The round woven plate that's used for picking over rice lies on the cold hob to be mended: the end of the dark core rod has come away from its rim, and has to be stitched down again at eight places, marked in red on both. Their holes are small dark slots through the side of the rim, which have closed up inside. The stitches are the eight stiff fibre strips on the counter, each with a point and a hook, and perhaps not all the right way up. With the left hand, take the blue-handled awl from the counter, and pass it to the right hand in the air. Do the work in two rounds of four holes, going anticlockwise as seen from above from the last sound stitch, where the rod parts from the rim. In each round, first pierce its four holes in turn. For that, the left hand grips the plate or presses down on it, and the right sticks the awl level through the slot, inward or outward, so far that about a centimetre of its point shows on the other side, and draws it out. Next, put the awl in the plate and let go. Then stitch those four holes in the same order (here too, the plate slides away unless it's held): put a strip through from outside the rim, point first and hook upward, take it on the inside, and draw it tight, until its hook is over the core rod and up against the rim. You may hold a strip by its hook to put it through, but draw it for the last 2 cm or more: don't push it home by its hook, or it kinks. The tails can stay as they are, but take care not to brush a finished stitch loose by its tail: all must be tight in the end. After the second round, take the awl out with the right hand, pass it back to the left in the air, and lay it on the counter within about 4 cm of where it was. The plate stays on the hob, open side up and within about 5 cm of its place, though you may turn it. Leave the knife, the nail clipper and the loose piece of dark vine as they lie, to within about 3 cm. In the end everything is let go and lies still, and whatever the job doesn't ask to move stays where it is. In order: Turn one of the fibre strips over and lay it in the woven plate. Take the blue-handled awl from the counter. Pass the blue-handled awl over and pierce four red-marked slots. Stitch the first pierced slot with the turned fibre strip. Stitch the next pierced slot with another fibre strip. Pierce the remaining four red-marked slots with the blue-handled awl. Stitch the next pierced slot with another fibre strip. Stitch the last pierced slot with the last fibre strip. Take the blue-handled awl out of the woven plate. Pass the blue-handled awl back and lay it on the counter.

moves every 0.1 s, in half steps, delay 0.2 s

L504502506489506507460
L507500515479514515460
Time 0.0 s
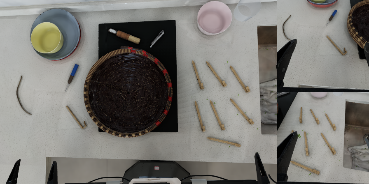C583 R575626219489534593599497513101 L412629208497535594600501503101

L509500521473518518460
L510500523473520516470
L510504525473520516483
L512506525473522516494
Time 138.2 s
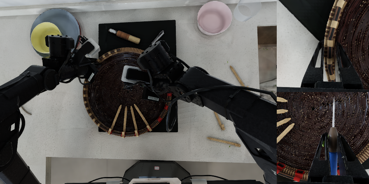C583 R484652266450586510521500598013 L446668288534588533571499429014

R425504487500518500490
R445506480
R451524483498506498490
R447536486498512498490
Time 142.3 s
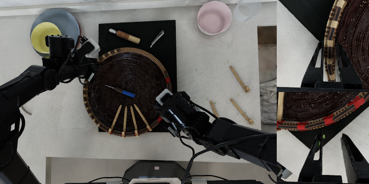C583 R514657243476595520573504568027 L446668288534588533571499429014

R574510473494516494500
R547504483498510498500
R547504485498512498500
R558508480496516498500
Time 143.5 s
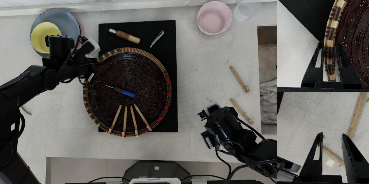C583 R546663231490598517589501545027 L446668288534588533571499429014

R535506486498508498500
R529504492500508498500
R522504494500506498500
R519504493
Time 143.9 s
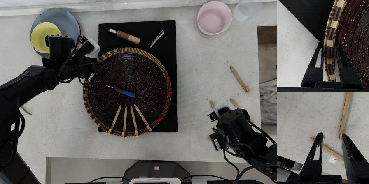C583 R552664229492598516592501540027 L446668288534588533571499429014

R517502493500504500500
R515502493498504500500
R514502495498504500500
R514502495500504498500
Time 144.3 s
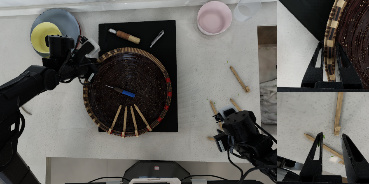C583 R555665228493598516593501538027 L446668288534588533571499429014

R510502497
hold
hold
hold
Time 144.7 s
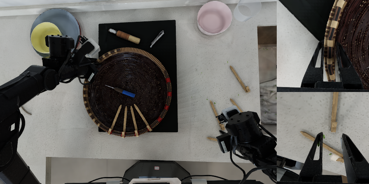C583 R556666227493599516593501536027 L446668288534588533571499429014

hold
R502526500
R502554502
R505560492
R505552486492500497500
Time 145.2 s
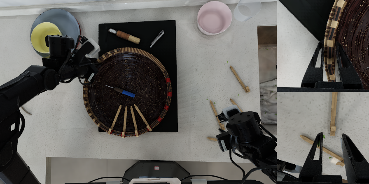C583 R556669229492598520593500536027 L446668288534588533571499429014

R503532488494498498500
R503520492
R500510494496500498473
R500504498498500500473
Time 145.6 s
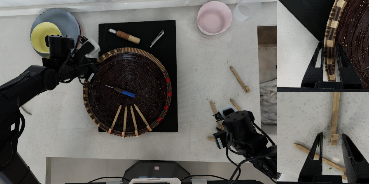C583 R557675228493598517593500536027 L446668288534588533571499429014

R500502498498500500486
R500502498498500500493
R500502500498500500493
R500502500498500500493
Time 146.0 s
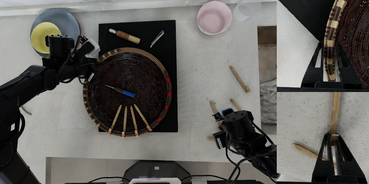C583 R557676228493598517593500536007 L446668288534588533571499429014

R496462498500498500493
R494424496
R464428494504484502493
R436450496510472507493
R423478481504466506493
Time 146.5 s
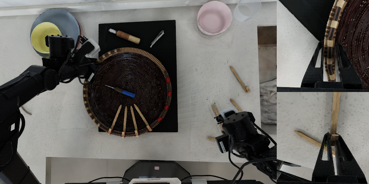C583 R556667226495599514592499539007 L446668288534588533571499429014

R424492471500464502493
R445498478500474502493
R448502474498474500493
R444500474500472500493
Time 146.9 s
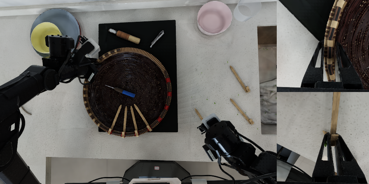C583 R542664222489598514582501557007 L446668288534588533571499429014

R447500478500474500493
R457502481498480500493
R463502481498482498493
R465500484500482500493
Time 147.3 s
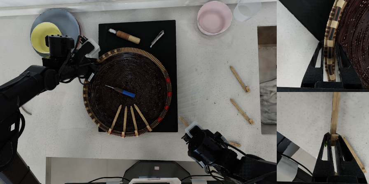C583 R534664218487598513573501568007 L446668288534588533571499429014

R471500486500484500493
R477500490500488500493
R482500493500492500493
R486502499
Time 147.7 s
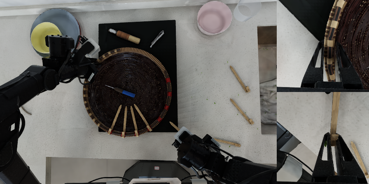C583 R528664216486598511566501575007 L446668288534588533571499429014

R486504503
R483504507500496498493
R485504507
R490502505
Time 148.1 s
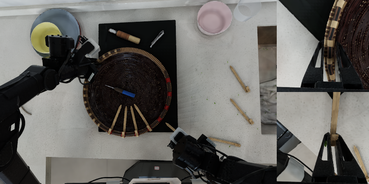C583 R525665216486598511564501576007 L446668288534588533571499429014

R496502502
hold
hold
hold
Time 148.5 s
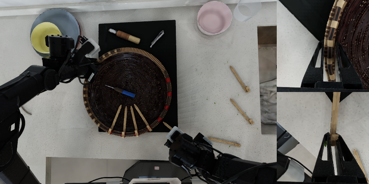C583 R524665217486598511564500577007 L446668288534588533571499429014

hold
R491500507
R483498513
R479500517
R479500517
R472500522
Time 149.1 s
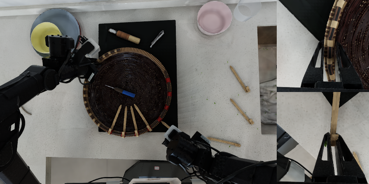C583 R522665218486598511563500577007 L446668288534588533571499429014

R464500528
R451500537
R451500539
R453502537
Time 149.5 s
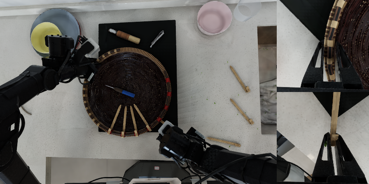C583 R517665223487599511563500578007 L445668288533588533571500429014

R453502539
R468502526
R481502515
R494502504500500502515
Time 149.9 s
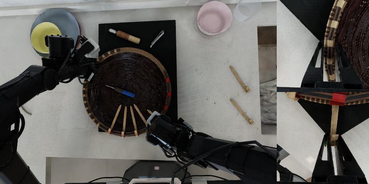C583 R509665229487598511563500577007 L445668288533588533571500429014

R496500502500500502515
R500500500500502500512
hold
hold
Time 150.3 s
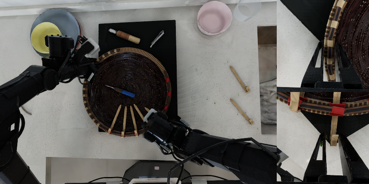C583 R508665230486598511563500578021 L445668288533588533571500429014

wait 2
R491466507
R483434513500500502500
R462444531505500508500
R453468539509500513500
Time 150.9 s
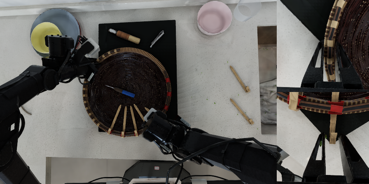C583 R508661231488599510564500577021 L445668288533588533571500429014

R460492533507500509500
R470502524504498504500
R479502517504498502500
R485510513
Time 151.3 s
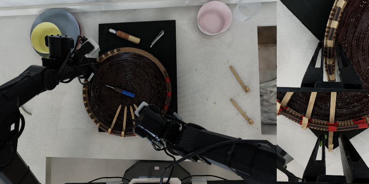C583 R500656236481597514563501578021 L445668288533588533571500429014

R489516509
R493518508500500502500
R493518508
R495516508
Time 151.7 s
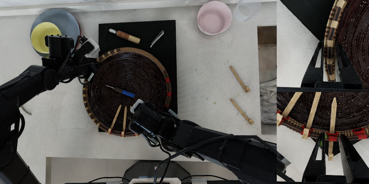C583 R497658238480597515563501578021 L445668288533588533571500429014

R496516504502500500500
R494514504
R498510502
R500506500
